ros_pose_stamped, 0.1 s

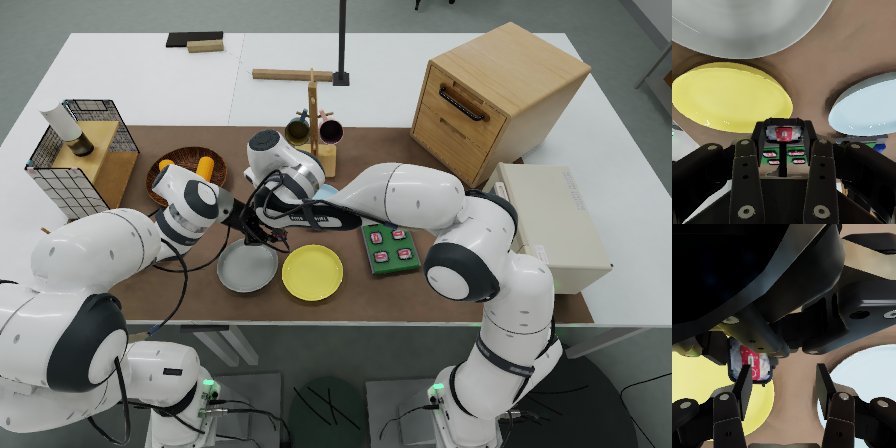R 419 129 125, -1 -1 -100, 100 3 -1, 53. L 391 151 118, 2 -65 -76, 100 2 0, 37. Camera -156 -12 1037, 53 -2 -85, -1 -100 2
right_pose: {position: {x: 0.4191, y: 0.1293, z: 0.1248}, orientation: {x: -0.695, y: -0.719, z: 0.004, w: 0.000}}
right_gripper: {position: 0.0529}
left_pose: {position: {x: 0.3911, y: 0.1515, z: 0.1178}, orientation: {x: 0.656, y: 0.672, z: -0.240, w: 0.247}}
left_gripper: {position: 0.0368}

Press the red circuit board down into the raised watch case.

right_pose: {position: {x: 0.4203, y: 0.1284, z: 0.1186}, orientation: {x: -0.699, y: -0.715, z: 0.004, w: -0.001}}
right_gripper: {position: 0.0523}
left_pose: {position: {x: 0.3910, y: 0.1515, z: 0.1177}, orientation: {x: 0.656, y: 0.672, z: -0.240, w: 0.246}}
left_gripper: {position: 0.0000}
